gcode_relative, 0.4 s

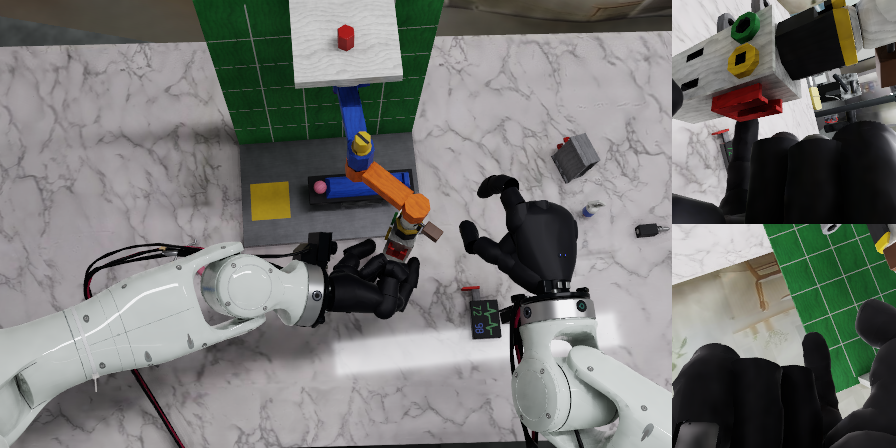R 432 -202 295, 47 77 -43, -87 48 -9, 31, tips -18 -136 198, -6 -170 192, -30 -137 94, -13 -136 82, 2 -128 80. L 415 -107 168, 82 -33 -46, -39 -92 -2, 47, tips -43 138 190, -32 187 187, -29 139 86, -18 136 76, 1 130 70. Camera 165 -24 1124, 29 0 -96, -2 -100 0

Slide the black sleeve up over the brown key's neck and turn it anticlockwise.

T1 G91 G1 X-6.4 Y5.1 Z-18.7 A9.1 B-5.9 C-3.8 S36.9
T1 M100 (thumb) -1.0 1.2 0.5
T1 M100 (index) -0.8 -1.4 0.8
T2 G91 G1 X-28.4 Y29.0 Z14.5 A-0.1 B0.1 C-0.1 S49.8
